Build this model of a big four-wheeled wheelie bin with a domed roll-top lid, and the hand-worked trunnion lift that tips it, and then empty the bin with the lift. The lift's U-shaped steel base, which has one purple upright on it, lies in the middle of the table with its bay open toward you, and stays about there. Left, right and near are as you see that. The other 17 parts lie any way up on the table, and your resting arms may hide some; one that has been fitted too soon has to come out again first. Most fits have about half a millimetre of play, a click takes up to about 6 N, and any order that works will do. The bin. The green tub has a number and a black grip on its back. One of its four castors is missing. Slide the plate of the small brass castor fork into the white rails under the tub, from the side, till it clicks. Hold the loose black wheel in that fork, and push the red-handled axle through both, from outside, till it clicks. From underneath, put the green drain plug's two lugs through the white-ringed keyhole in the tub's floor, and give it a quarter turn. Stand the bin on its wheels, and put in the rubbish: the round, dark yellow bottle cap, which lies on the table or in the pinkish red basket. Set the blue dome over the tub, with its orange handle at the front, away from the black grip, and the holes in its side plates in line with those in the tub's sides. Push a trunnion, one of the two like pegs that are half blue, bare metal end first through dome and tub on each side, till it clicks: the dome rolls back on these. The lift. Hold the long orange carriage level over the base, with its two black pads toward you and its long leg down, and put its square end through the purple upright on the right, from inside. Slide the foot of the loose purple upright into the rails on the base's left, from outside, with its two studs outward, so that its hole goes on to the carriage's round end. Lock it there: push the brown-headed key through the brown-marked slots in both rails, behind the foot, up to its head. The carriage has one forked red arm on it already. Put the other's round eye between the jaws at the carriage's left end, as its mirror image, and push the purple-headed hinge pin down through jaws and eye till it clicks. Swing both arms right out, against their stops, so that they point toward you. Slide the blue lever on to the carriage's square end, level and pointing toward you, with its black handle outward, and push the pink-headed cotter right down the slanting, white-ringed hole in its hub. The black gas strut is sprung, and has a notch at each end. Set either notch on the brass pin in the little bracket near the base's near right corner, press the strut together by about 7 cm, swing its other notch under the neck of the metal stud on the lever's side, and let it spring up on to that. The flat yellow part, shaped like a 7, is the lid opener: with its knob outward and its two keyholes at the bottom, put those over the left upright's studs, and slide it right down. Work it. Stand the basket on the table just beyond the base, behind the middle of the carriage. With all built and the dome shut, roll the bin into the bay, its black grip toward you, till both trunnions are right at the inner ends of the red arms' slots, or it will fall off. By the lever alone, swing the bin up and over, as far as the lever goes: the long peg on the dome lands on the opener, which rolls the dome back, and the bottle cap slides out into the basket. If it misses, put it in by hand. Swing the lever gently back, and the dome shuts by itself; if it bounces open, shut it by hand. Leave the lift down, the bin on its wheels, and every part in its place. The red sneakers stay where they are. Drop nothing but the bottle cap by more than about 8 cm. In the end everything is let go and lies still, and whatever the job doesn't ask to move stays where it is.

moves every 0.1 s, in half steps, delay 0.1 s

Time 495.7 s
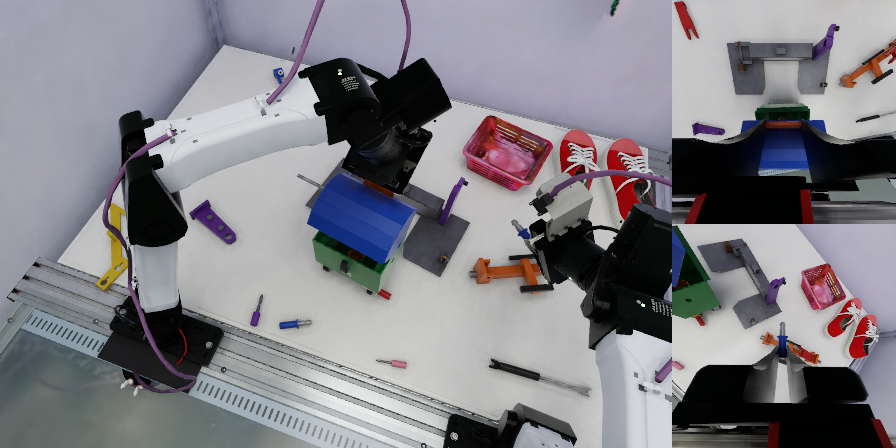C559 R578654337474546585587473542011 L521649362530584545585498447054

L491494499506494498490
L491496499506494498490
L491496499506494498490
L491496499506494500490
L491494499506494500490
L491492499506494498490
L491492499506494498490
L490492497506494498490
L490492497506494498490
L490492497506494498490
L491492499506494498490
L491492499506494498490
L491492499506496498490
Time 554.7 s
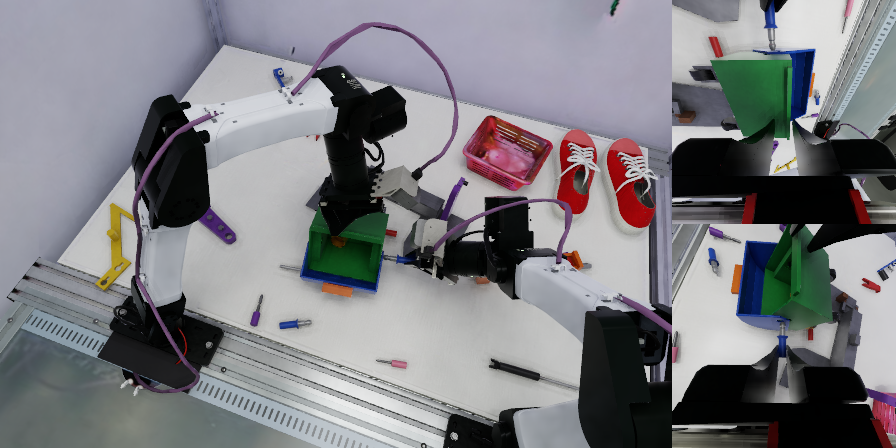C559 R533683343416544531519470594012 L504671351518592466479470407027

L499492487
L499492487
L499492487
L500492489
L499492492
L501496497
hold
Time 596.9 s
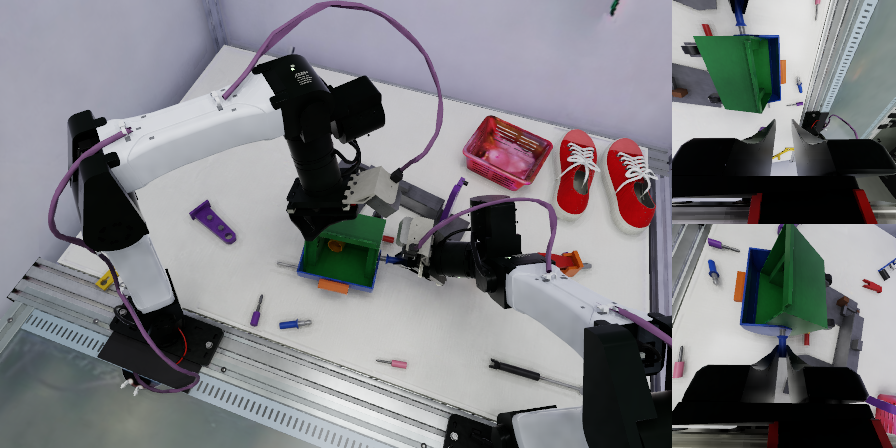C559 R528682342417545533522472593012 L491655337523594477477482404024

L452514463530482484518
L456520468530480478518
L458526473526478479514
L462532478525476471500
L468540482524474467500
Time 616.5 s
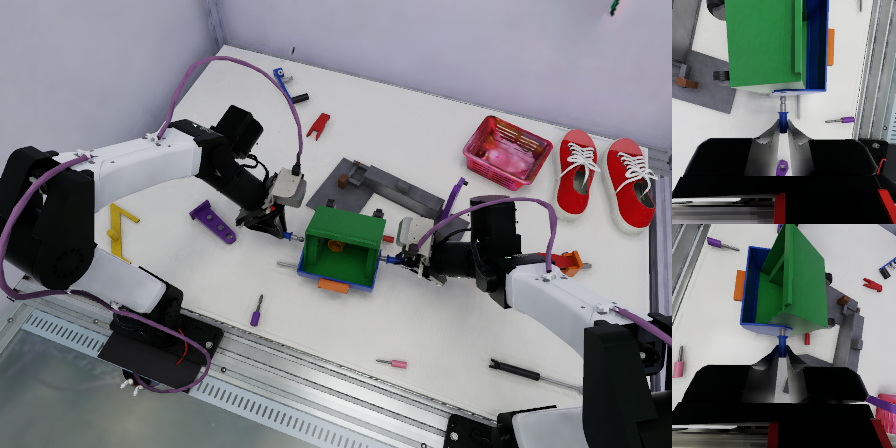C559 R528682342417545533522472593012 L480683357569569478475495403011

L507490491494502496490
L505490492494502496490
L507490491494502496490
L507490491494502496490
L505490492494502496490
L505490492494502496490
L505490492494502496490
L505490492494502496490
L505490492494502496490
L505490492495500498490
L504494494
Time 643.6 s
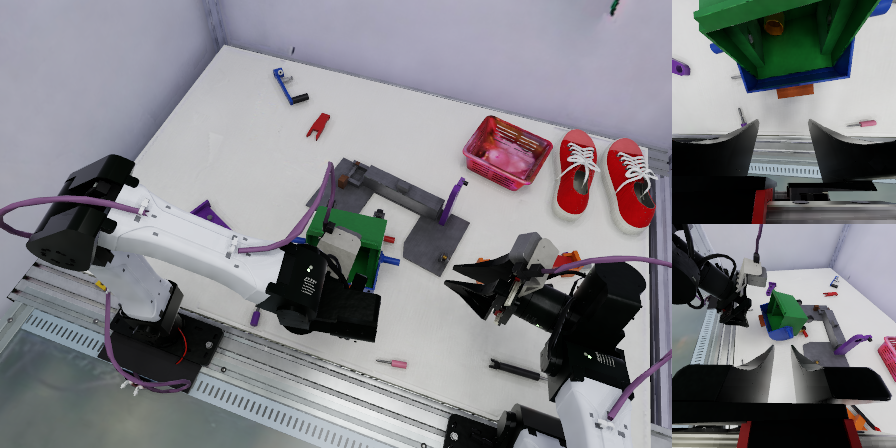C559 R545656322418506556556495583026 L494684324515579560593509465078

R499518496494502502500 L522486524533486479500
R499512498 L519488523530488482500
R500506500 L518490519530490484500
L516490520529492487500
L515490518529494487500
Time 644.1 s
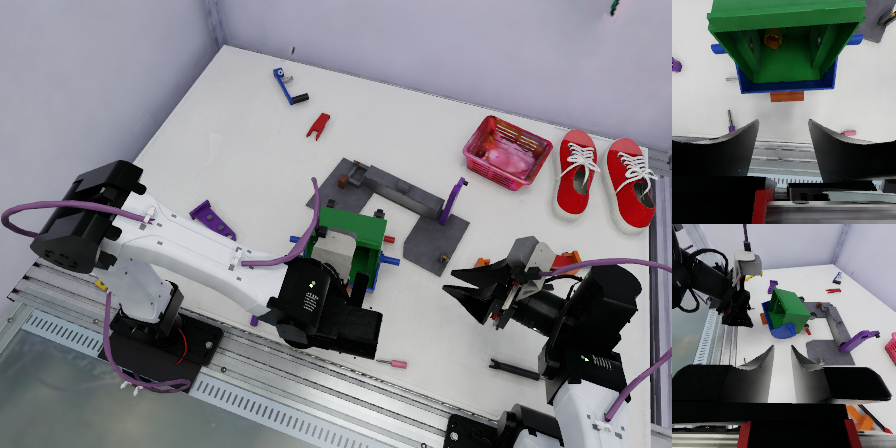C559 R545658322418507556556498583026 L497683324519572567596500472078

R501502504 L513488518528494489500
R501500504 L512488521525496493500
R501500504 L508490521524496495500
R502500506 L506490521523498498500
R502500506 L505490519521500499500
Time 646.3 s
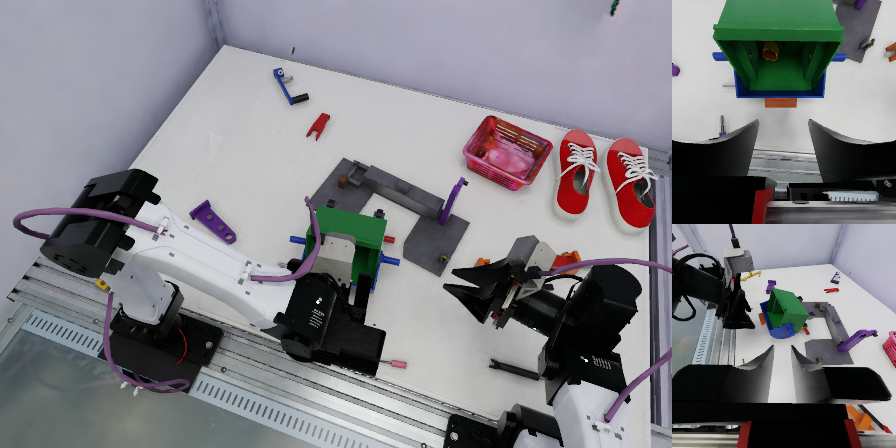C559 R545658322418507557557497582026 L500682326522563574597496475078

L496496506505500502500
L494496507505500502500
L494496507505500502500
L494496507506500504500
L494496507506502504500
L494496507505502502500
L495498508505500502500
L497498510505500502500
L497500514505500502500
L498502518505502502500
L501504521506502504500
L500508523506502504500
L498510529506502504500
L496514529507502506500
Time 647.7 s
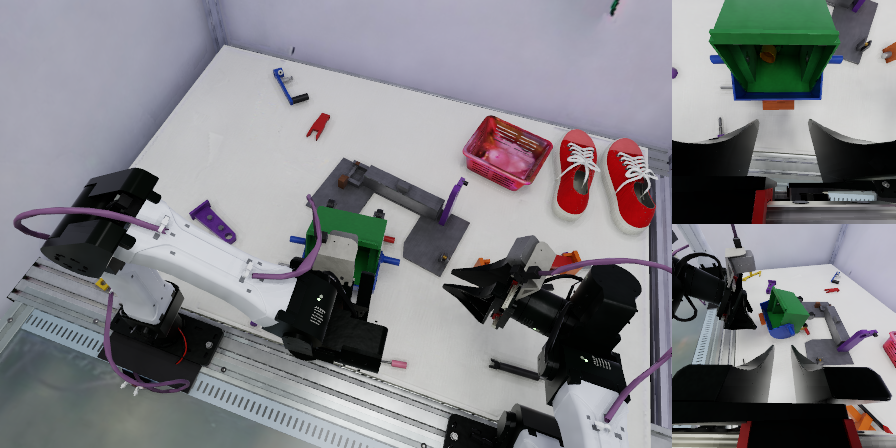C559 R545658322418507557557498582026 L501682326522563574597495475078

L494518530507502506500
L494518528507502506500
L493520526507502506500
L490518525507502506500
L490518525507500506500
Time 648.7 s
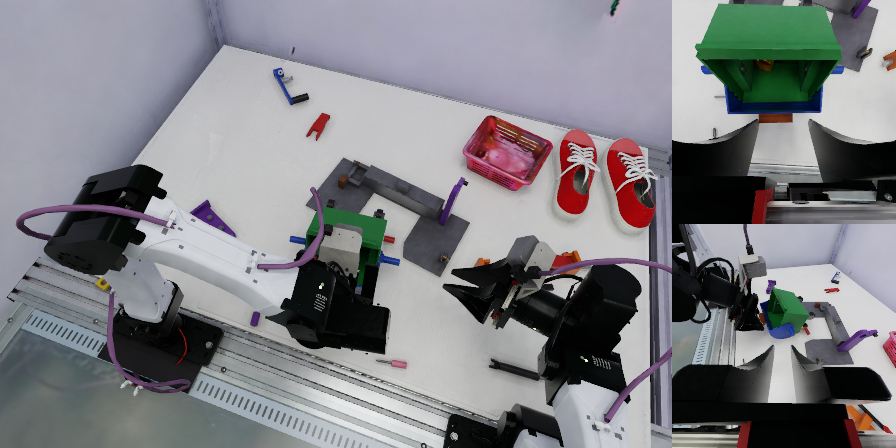C559 R545658322418507557557498582026 L504685331523562575597495474078

L486512514505500507500
L485510512505500507500
L485510512505500507500
L485510512505500507500
L485510512505500507500
L485510512505500507500
L487510511505500507500
L491506510504500505500
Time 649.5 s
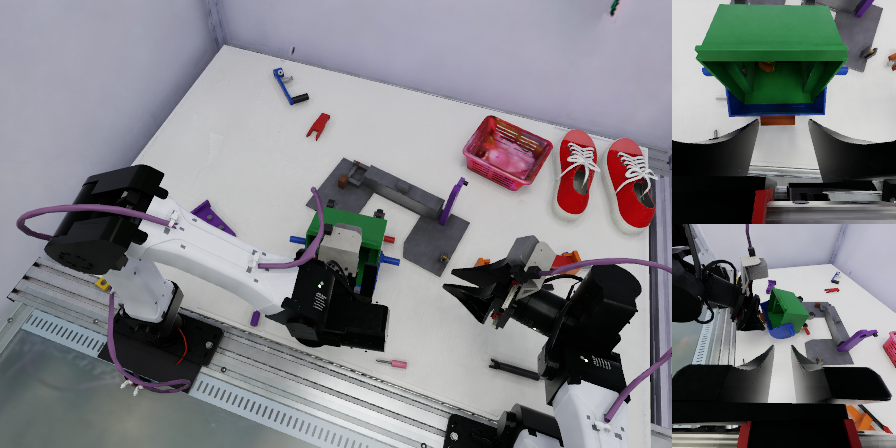C559 R545658322418507557557498582026 L503685332522562575597496474078

L496504506
L497502503
L497502503
hold
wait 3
L498502501500500500460
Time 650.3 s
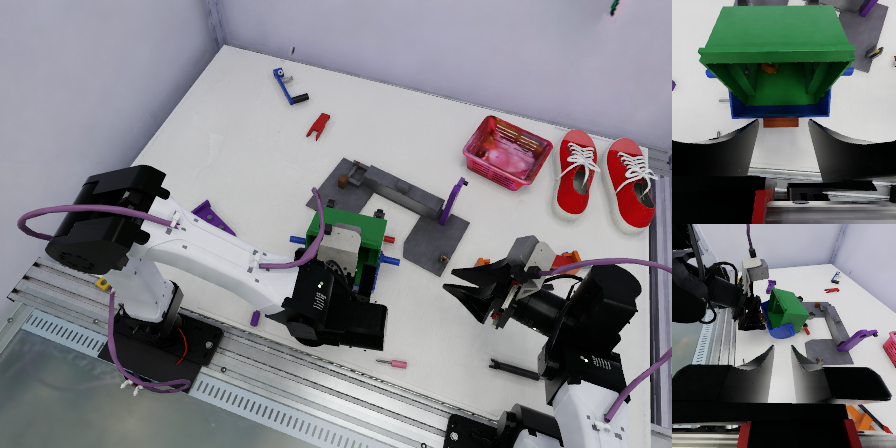C559 R545658322418507557557498582026 L502686333521562576597498474078

L500500500500500500460
L500500500500500500460
L502500499499500498460
L502500499499500498460
L502500499499500498460
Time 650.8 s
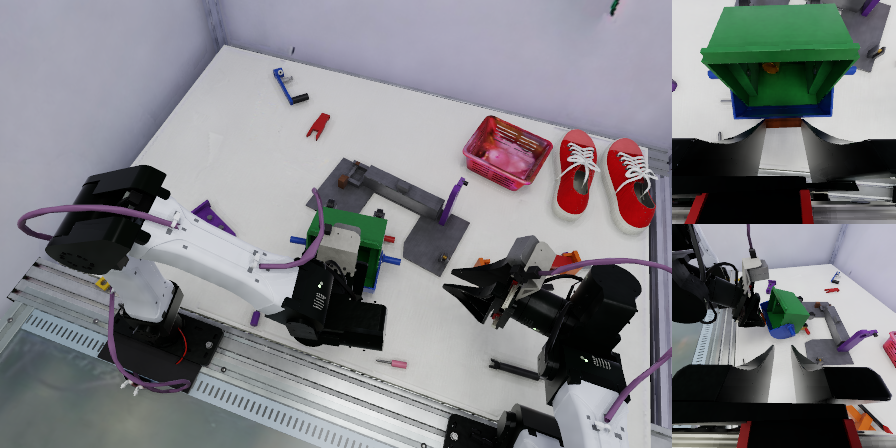C559 R545658322418507557557498582026 L502686333521562576597499474054

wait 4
L500496500
L500494500
L499488498502500499490
L499482498
L502472499504500499490
L502464499506500498490
L503454501507502497490
L503446503509502496490
L502436506509502496490
L503428507511502494490
L504422511512502493490
L507418512514504492490
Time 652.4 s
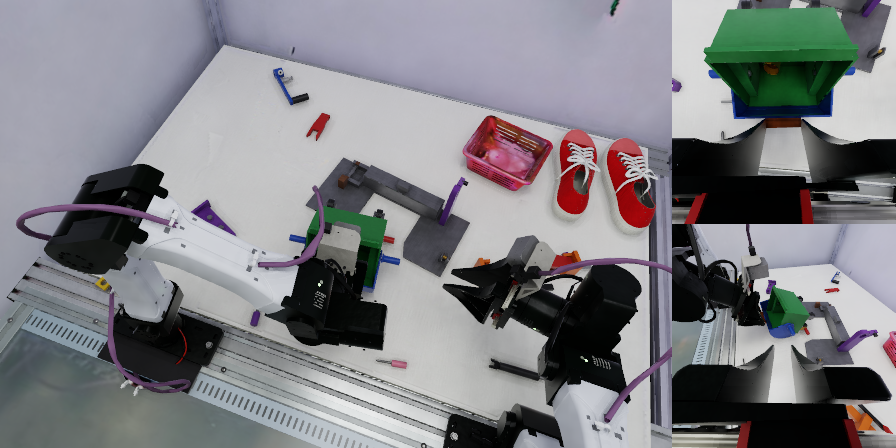C559 R545658322418507557557498582026 L501685333521562576597500474054

L509414514514504492490
L511414517516504492490
L512410521517504489490
L515410522519504488490
L517412521518504487490
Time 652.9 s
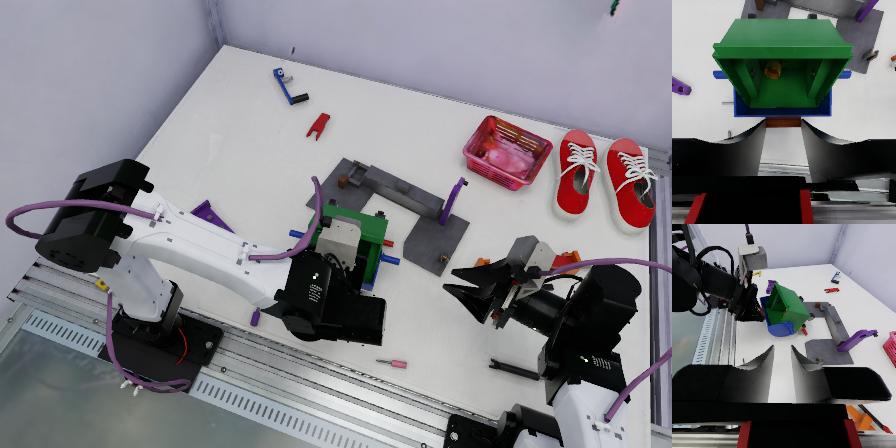C559 R545658322418507557557498582027 L500680334521561576596501472054

L518412525520502486490
L520414524520502484490
L520416524520502484490
L519422521518500485490
L520428518515500484490
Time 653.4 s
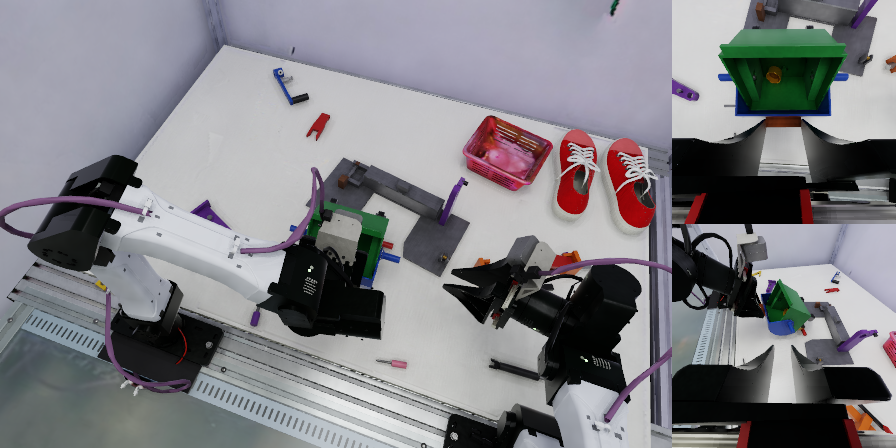C559 R545658322418507557557498582027 L500677335522560577595503470054

L519432516515500484490
L519434516515500484490
L519434516515500484490
L519434516515500484490
L519434516515498484490
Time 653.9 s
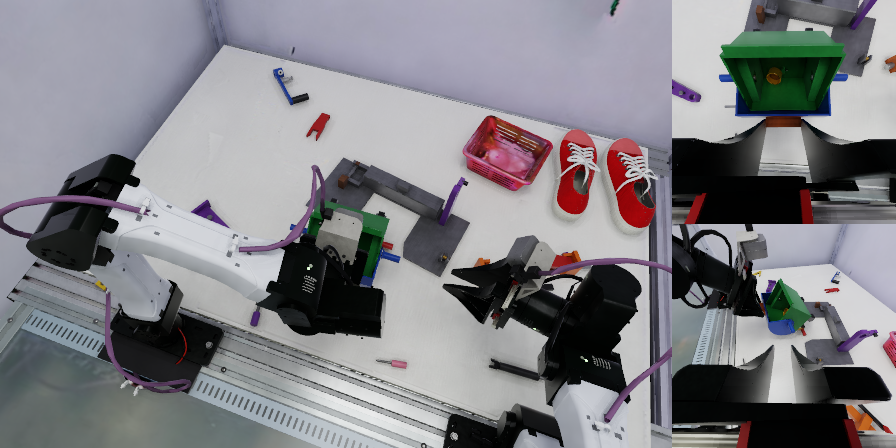C559 R545658322418507557557498582027 L500677335523560577595503469054

L519434516514498482490
L519434516514498482490
L519434516514498482490
L519434516514498482490
L519434516514498482490
L519434516514498482490
L518438514515498484490
L516448513514498486490
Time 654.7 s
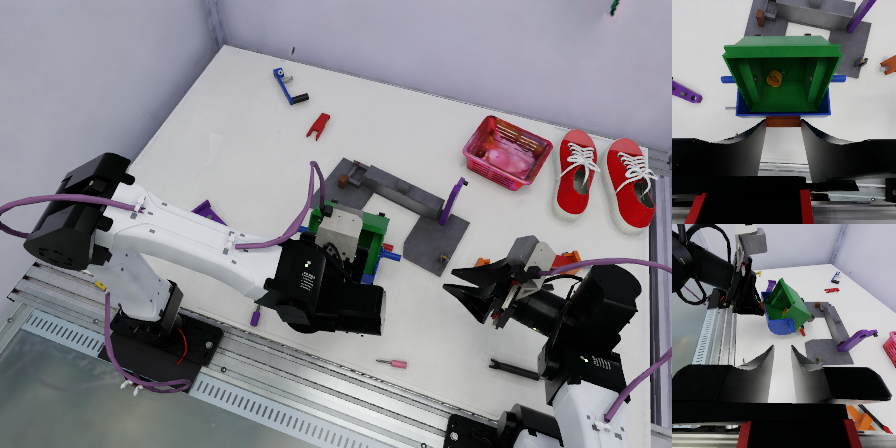C559 R545658322418507557557498582027 L501673335524559577595501470054

L509468514514498491490
L506484511511498496490
L506486511511498494490
L505486509511498494490
L505486509511498494490
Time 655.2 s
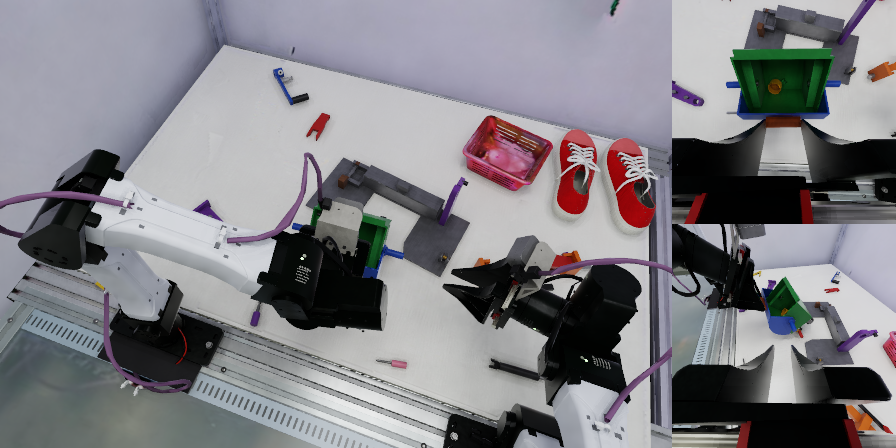C559 R545658322418507557557498582027 L502670336525557578595499470054

L505486509509498495490
L505488509509498495490
L505488509509498495490
L505488507509498495490
L505488509509498495490
L505486509511498494490
L505482509512498493490
L505478509519500493490
L504474511522500491490
L505468513528502489490
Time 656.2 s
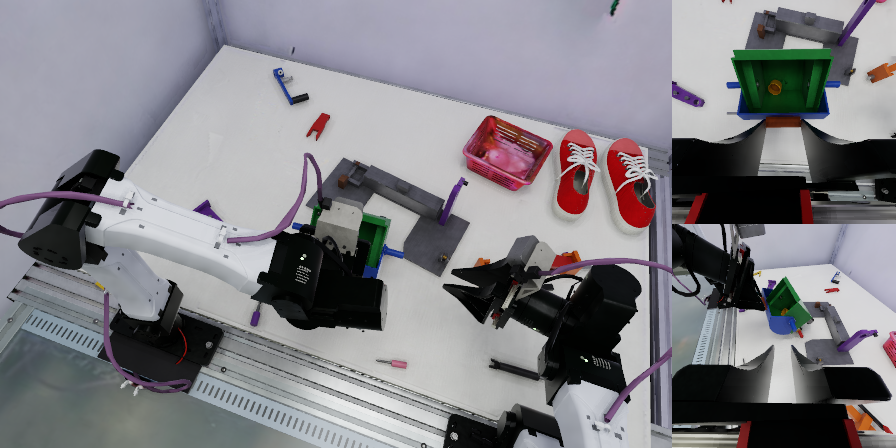C559 R545658322418507557557498582027 L502670336525556579595500470054

L504466511529506487490
L504466511533508485490
L504470511533510485490
L507474512533512485490
L509476512532512483490
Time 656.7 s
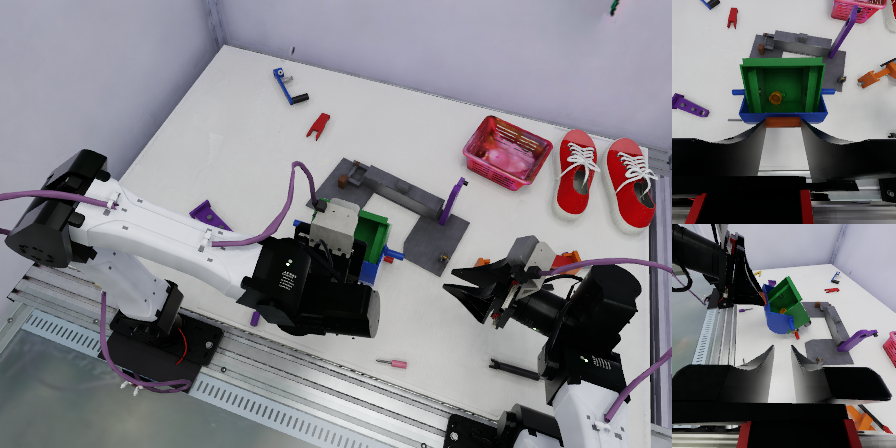C559 R545658322418507557557498582027 L502665337533545583593500464054

L512474510532512483490
L515470511532512482490
L519470510531512480490
L520472507528514479490
L522468507528512477490
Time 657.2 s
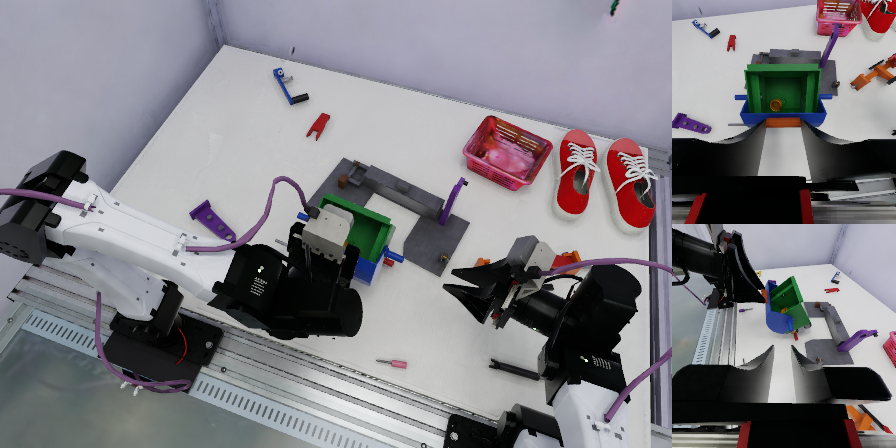C559 R545658322418507557557498582027 L502664339543532584589502454054

L526466505528512477490
L527464503526510473490
L527466503524510474490
L525466499522508473490
L523464500517508472490
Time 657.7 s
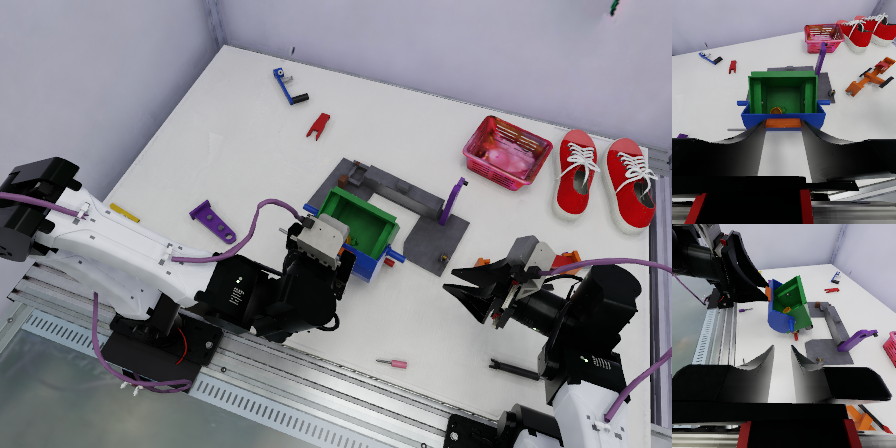C559 R545658322418507557557498582027 L503662341550518585585506448054

L520466497511506472490
L519472495508506476490
L521482492503506480490
L520490490501508485490
L521500488499510487490
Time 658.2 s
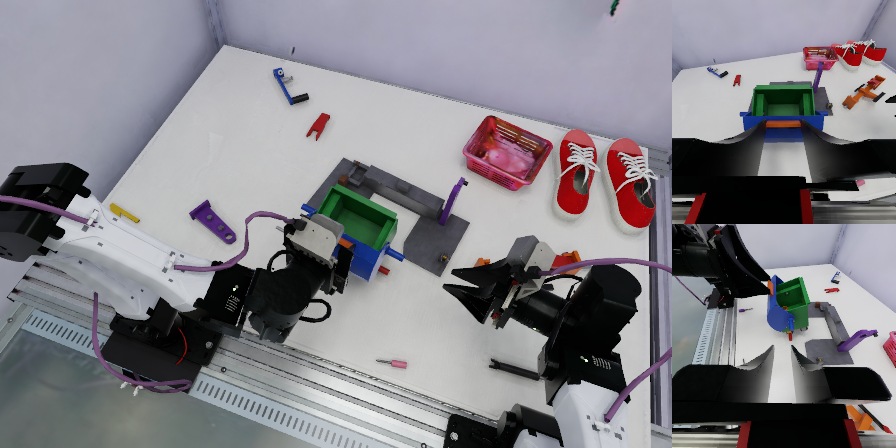C559 R545658322418507557557498582027 L503657342550506586586503450054

L520504486498512490490
L522506485496512491490
L521508483496512491490
L521508483496512491490
L523508483496514491490
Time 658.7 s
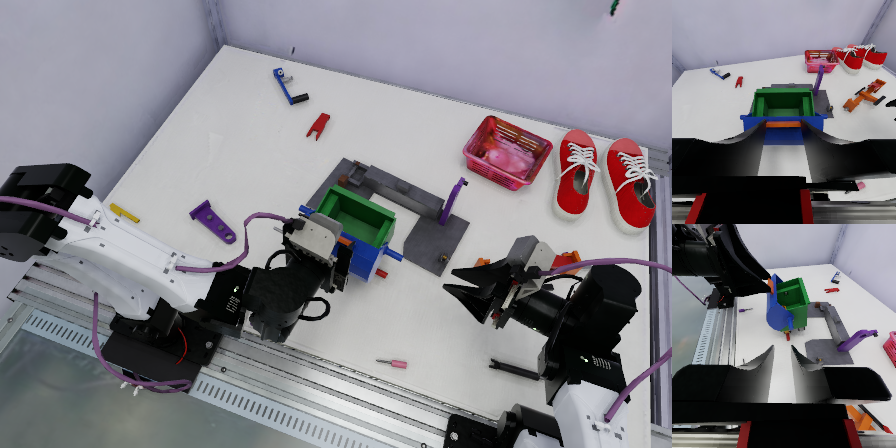C559 R545658322418507557557498582027 L503656343549505587587503451054

L523508483496514491490
L523508483496514491490
L523508483495514491490
L523510483495514491490
L526506484493514492490
L527504486491514493490
L529500487486514497490
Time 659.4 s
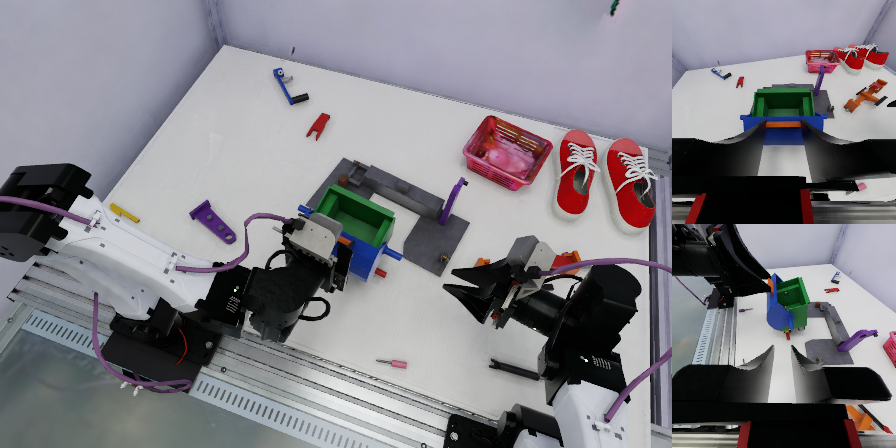C559 R545658322418507557557498582027 L503656343549505587587503451054

L532496488482516498490
L533492492475516503490
L535494495471516502490
L536492495467516504490
L536494493465516503490
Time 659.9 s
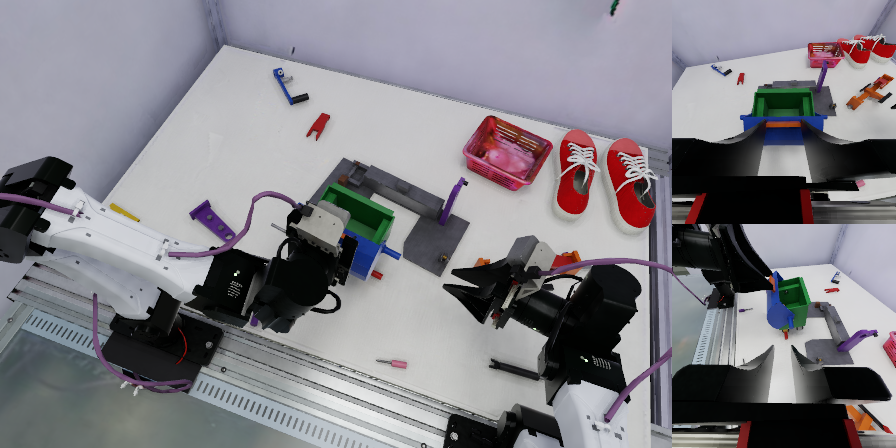C559 R545658322418507557557498582027 L503655345547515587587507451054

L535494491462514502490
L535494491461514500490
L535494491463512499490
L538494492463510499490
L542494493465508498490
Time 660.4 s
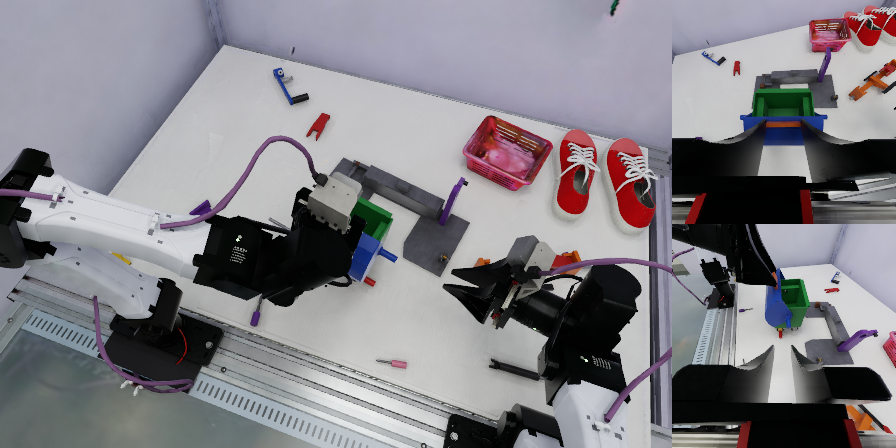C559 R545658322418507557557498582027 L504654347546533582586508449054

L547496493465506498490
L547498493465506498490
L547498493465506498490
L546498491466508496490
L546498491470506494490
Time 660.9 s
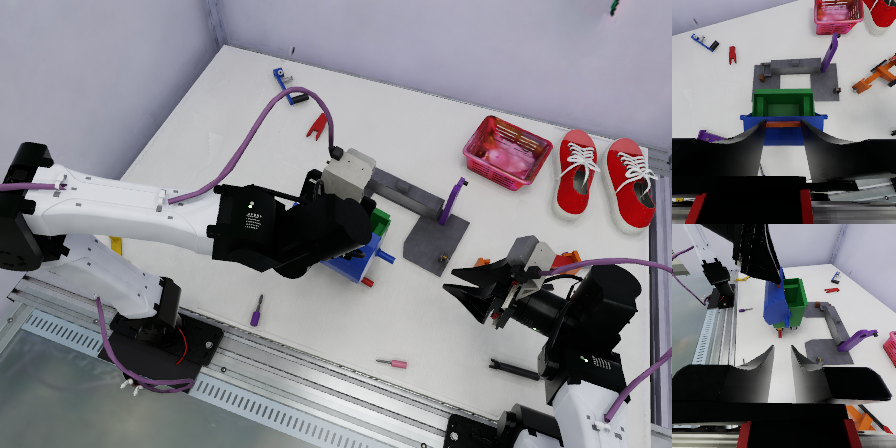C559 R545658322418507557557498582027 L505653350541549577586508449054

L544500487473506491490
L546500487477506490490
L546500485482506486490
L544498486485506484490
L543498484487506483490
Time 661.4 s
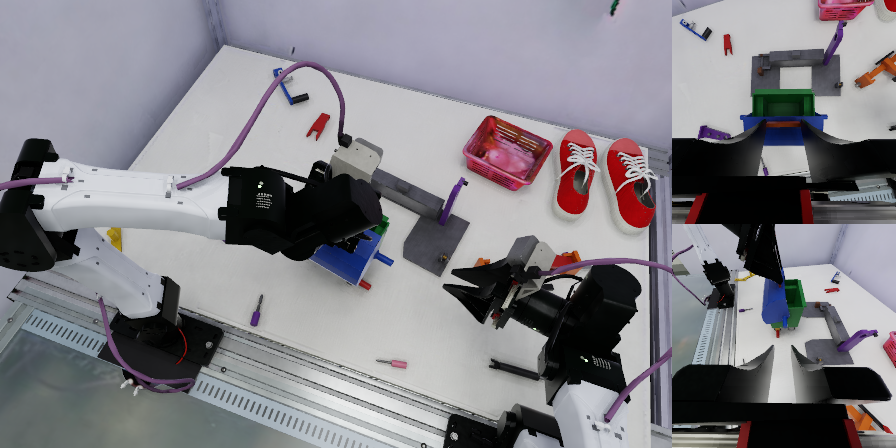C559 R545658322418507557557498582027 L505654350539556573585508449054

L544496486487506483490
L544496486487506483490
L544496486489506483490
L544496486489506483490
L544496486489506483490
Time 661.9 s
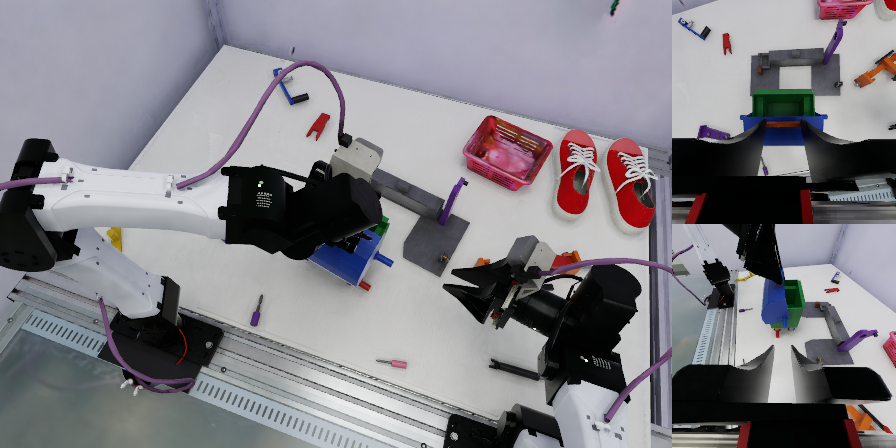C559 R545658322418507557557498582027 L505654350539556573585508448054

L544496486489506483490
L544496486489506483490
L544496486489506483490
L542496486489504483490
L538496488492504484490
L531494491494502485490
L523492493496502489490
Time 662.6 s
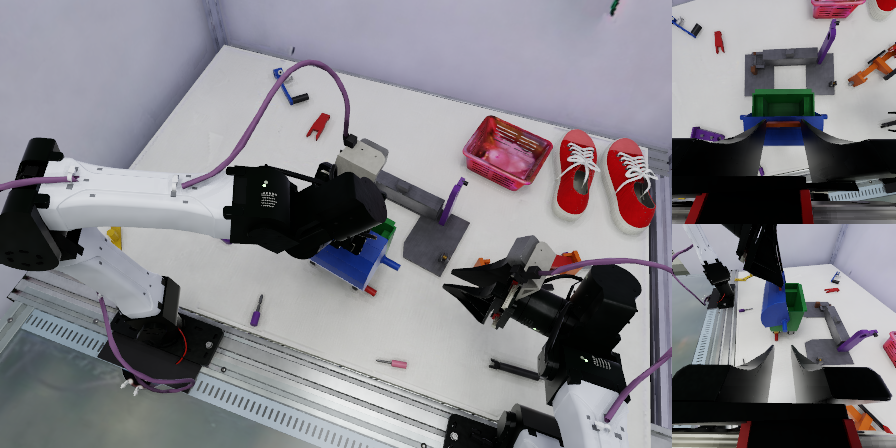C559 R545658322418507557557498582027 L508654349542558570584504447054

L519492495498502490490
L518492495498502490490
L518492495498502490490
L518492495498502490490
L518492495498500490490
L518492495498500490490
L518492495498500490490
L516492498498500490490
L515492499498500490490
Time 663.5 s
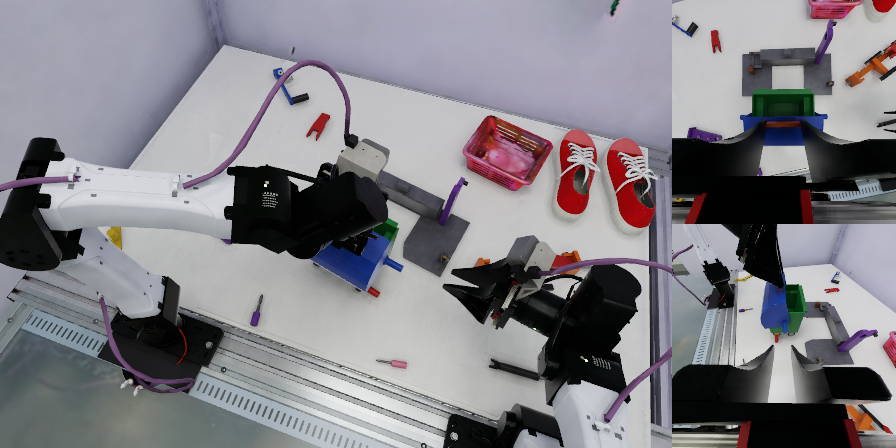C559 R545658322418507557557498582027 L509654349543558570584502446054

L514492497499500492490
L514492497499500492490
L512492498499500492490
L513492499499500492490
L511492494497500493490
L507492491496500495490
L503494484492500497490
L496494478491500499490
L490494474488500502490
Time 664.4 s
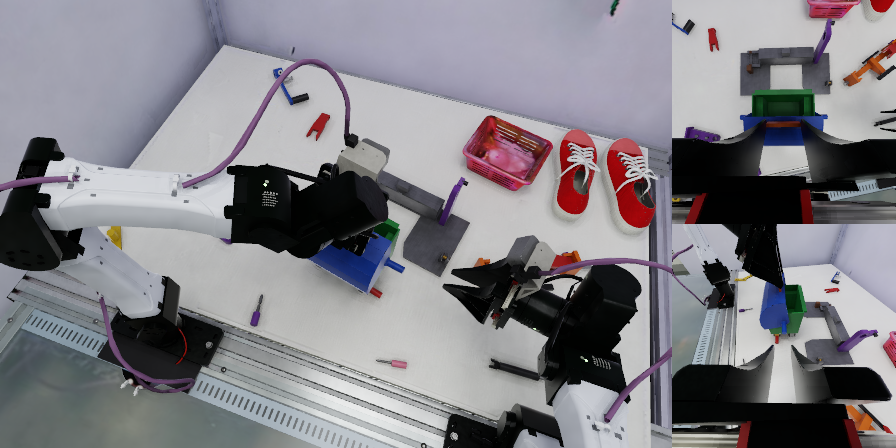C559 R545658322418507557557498582027 L509654348543559568585501447054

L486496469487500505490
L487496473489500504490
L488500475489500504490
L487502477489500504490
L490500480493500503490
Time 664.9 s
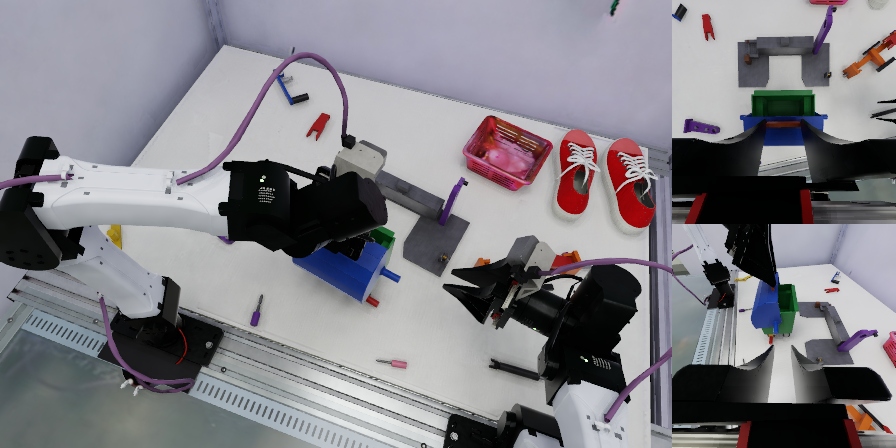C559 R545658322418507557557498582027 L507654344541565565585500447054

L493498481494500502490
L494498483494500500490
L495498487
L496498491
L499496492
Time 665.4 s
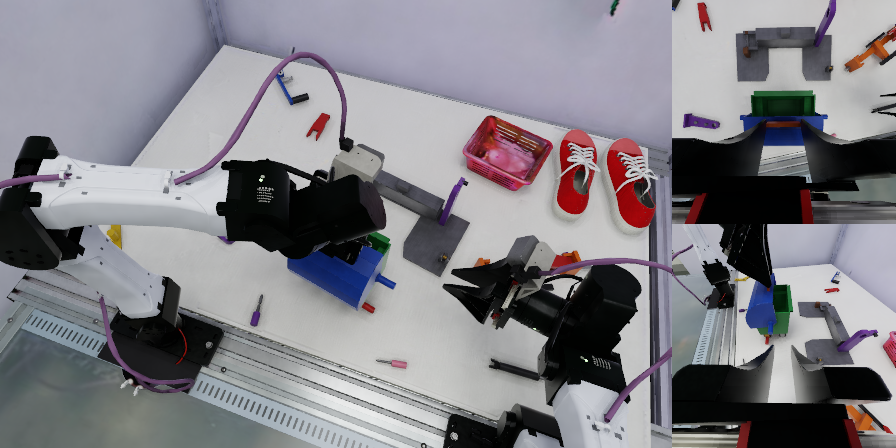C559 R545658322418507557557498582027 L505654343540567563585500447054

L500494494
L500496494
L500498496498500501490
L502502495
L503504497496500501490
L501506497
L501506497494502502490
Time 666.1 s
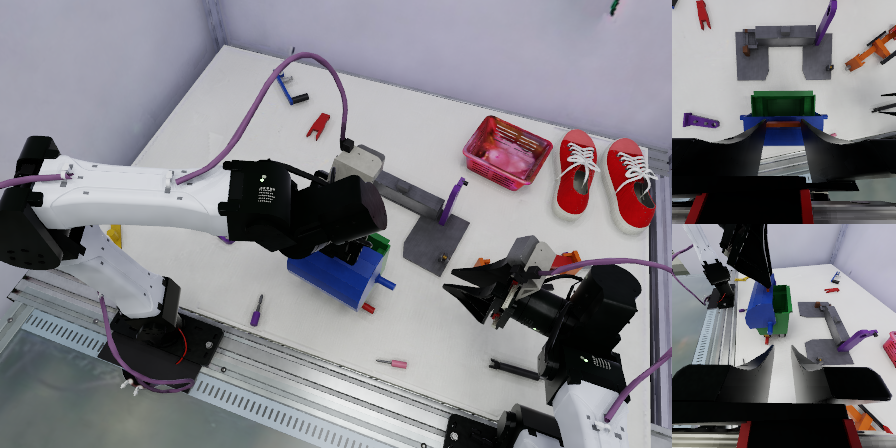C559 R545658322418507557557498582027 L506655343539567562585500447054

L502506495494502502490
L501508497494502502490
L501508497494502502490
L500508496
L500506496
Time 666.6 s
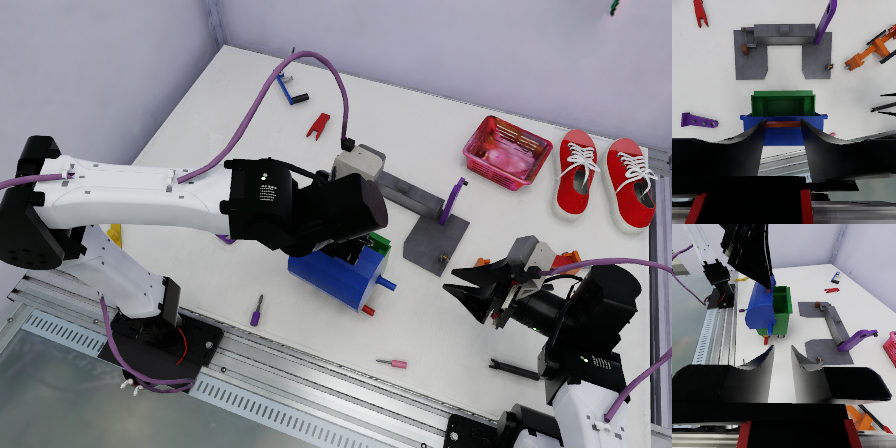C559 R545658322418507557557498582027 L506655343539568561585499447054

L502506495
L502506495
L502506495
L500506494
L500506496
L500506496
L500506496
L500506496
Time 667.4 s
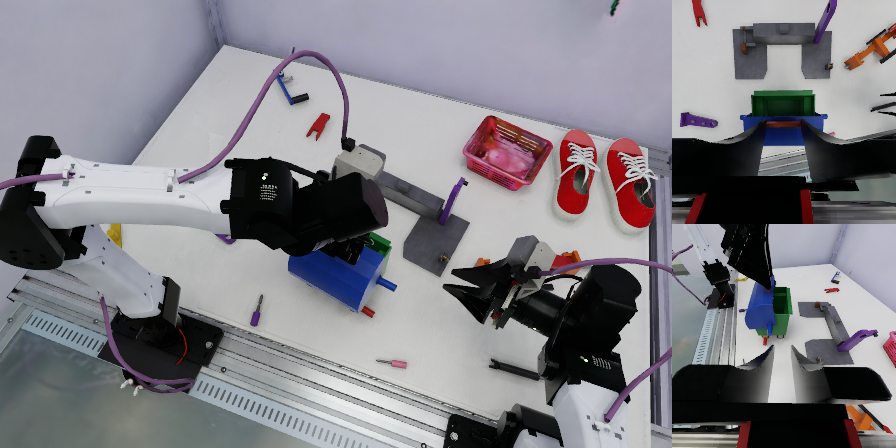C559 R545658322418507557557498582027 L506655343539569561585499447054

L500506496
L501506497495502504490
L502506499493500505490
L503506501489500506490
L503508501486502509490
L501508502483502511490
L501510504480504514490
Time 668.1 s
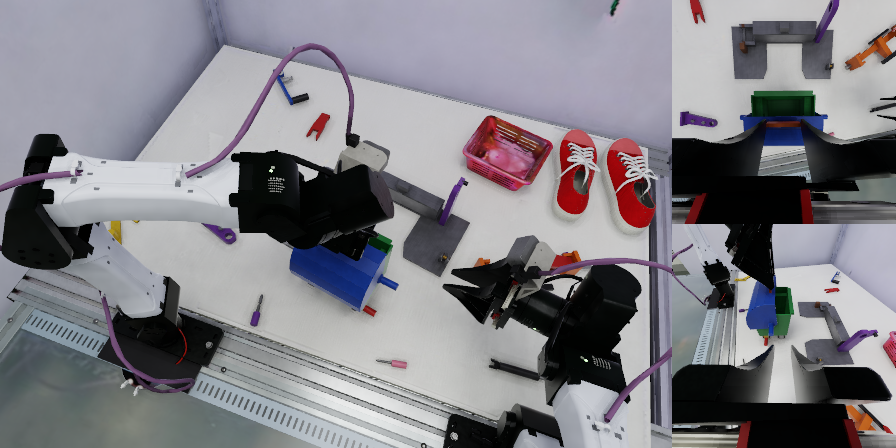C559 R545658322418507557557498582027 L507655344537572558585499448054

L501512502478504515490
L500512500476506516490
L499512496474506516490
L496514495474506516490
L495514493473506519490
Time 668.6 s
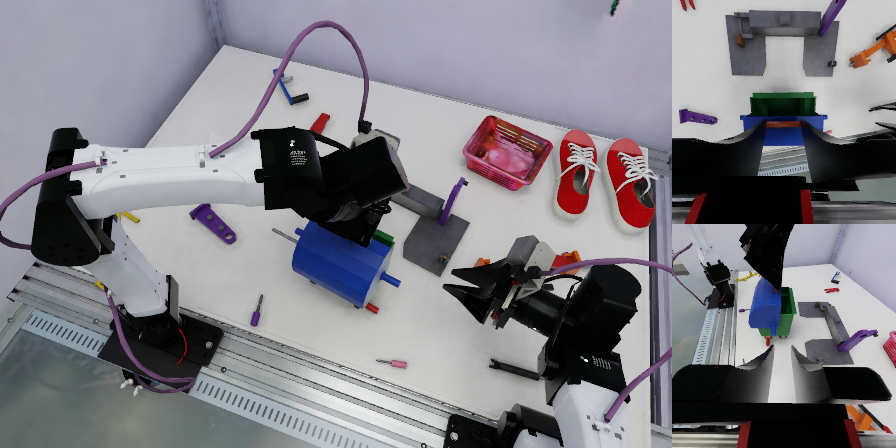C559 R545658322418507557557498582027 L510656347532581550586498449054

L493516492473506519490
L492516490473506519490
L489516489473508519490
L489518487471508520490
L488518485469508520490
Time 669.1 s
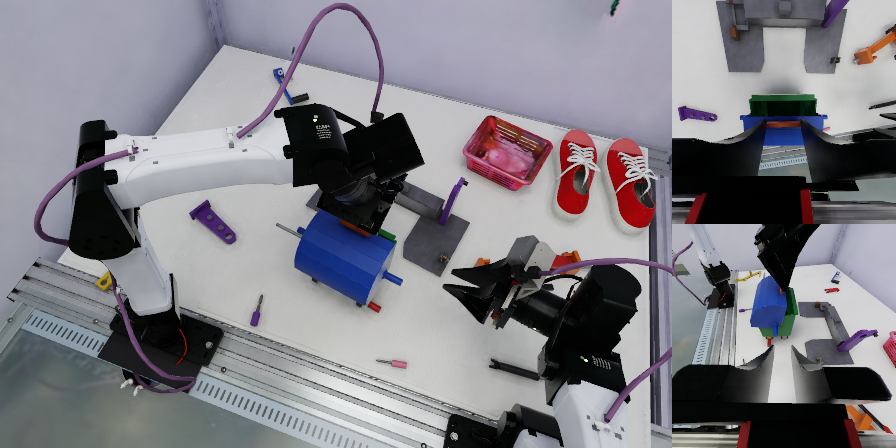C559 R545658322418507557557498582027 L512657350526587541586499449054

L486520486469508520490
L485520482467506521490
L481520479467508521490
L481522477466508524490
L480524476464508524490
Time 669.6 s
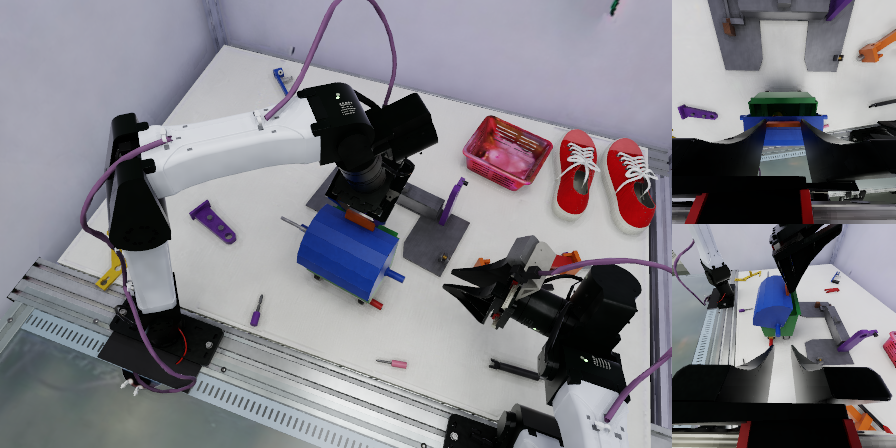C559 R545658322418507557557498582027 L514658353521592532586499449054

L477524474462506525490
L474526471462506525490
L471526468461506526490
L470528466459506526490
L469528465458506529490
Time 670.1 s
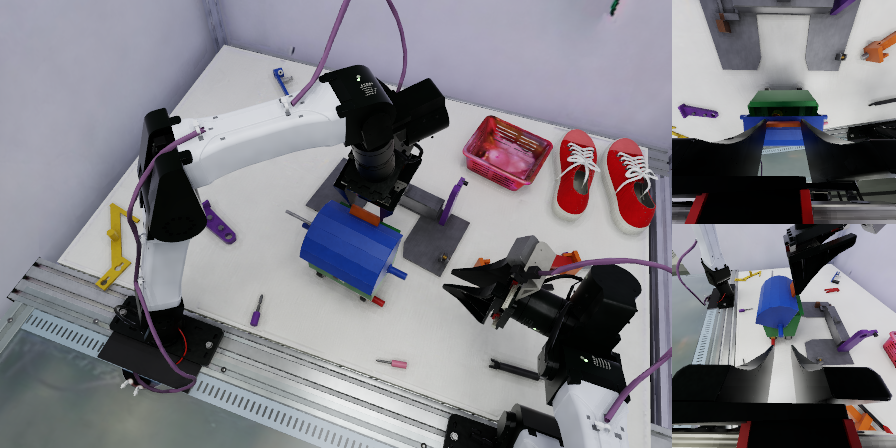C559 R545658322418507557557498582027 L516660356515596523586499449054

L469528463459506528490
L466528462459506528490
L465526458461506526490
L463526458462506525490
L462524457464504524490
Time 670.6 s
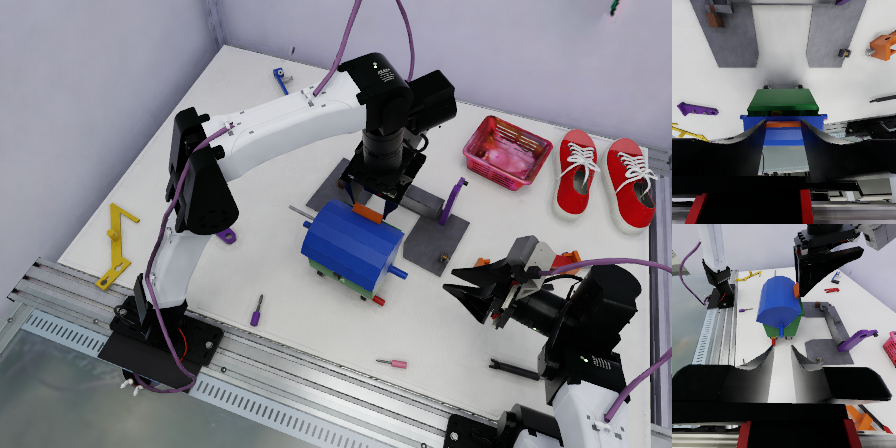C559 R545658322418507557557498582027 L517661358510598514585499448054

L464524456466504524490
L464524456470504522490
L467524457472504521490
L467526457474504521490
L467526459473504519490
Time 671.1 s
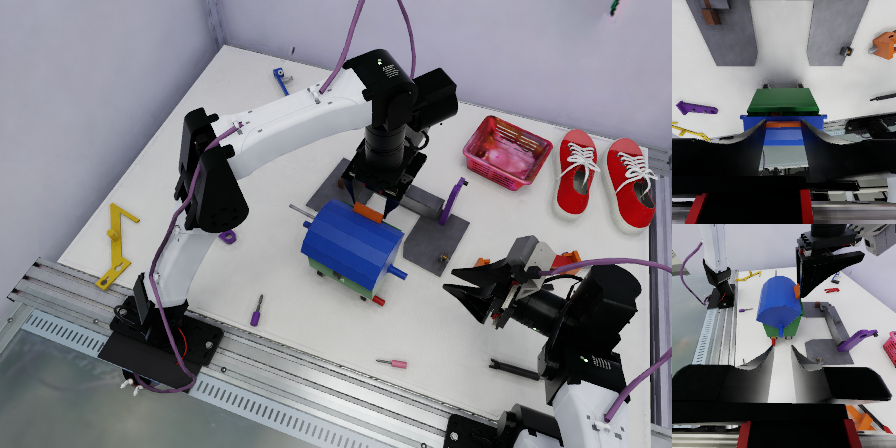C559 R545658322418507557557498582027 L517662358508599511585499448054

L467526459473504519490
L467526459473504519490
L467526459474504521490
L467526459474504521490
L467526459474504521490
L467526457475504518490
L467524459475504518490
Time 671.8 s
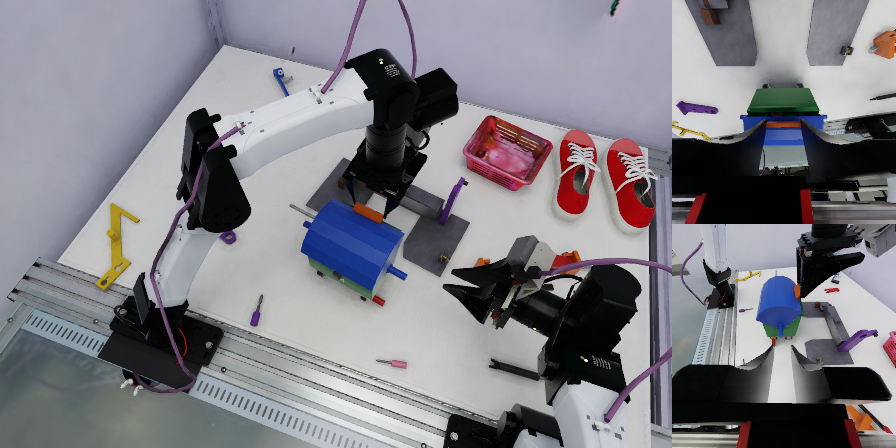C559 R545658322418507557557498582027 L517662358508599510585499448054

L468524461475504518490
L469524463477502517490
L469522465479502517490
L471522468480502516490
L471522468480502516490
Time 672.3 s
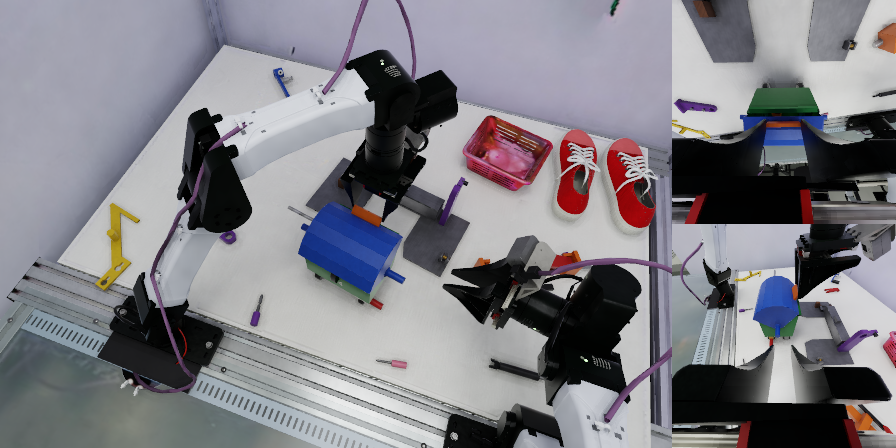C559 R545658322418507557557498582027 L517663357507599508585498447054

L471522468480502516490
L471522468480502516490
L471522468480502516490
L471522468480502516490
L473520469482502515490
L480516480487502511490
L489512493495502508490
